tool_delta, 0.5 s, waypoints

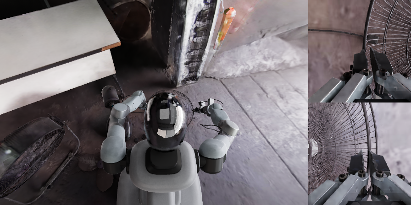R 361 1503 775, -40 83 38, 89 45 -4, 7. L -68 1508 785, 17 98 11, 98 -18 2, 7. Camera 1591, 0 87 50, 100 0 0

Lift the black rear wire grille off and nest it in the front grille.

R500501501500500499521 L500502500499500500521
